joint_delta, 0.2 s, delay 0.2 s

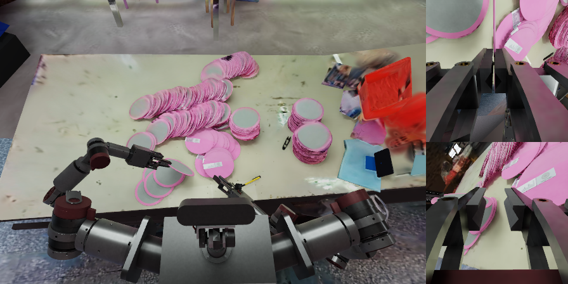R joints 96 -86 -127 -104 -20 33 80, 328 -13 135, 74 61 -28, 24 -64 -73, 22. L joints 50 53 -59 -107 -72 77 -103, 392 227 176, 14 -63 -76, 66 -51 55, 2. Camera -160 1 1267, 52 1 -85, -2 -100 -2

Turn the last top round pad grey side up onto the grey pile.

R342337634587318372704505 L785482355516468283852498
